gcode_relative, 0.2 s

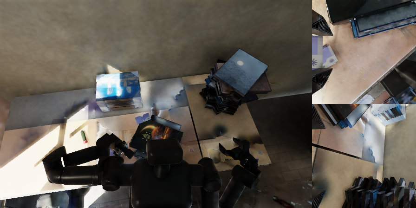R 264 -450 306, 75 30 -59, 36 -93 -2, 103. L 195 261 189, -6 -4 -100, -80 59 2, 63. Camera -101 36 1538, 46 -1 -89, 1 -100 1

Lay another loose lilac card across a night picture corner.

T2 G91 G1 X-7.6 Y-27.9 Z26.4 A-0.1 B-0.3 C-8.3 S57.6
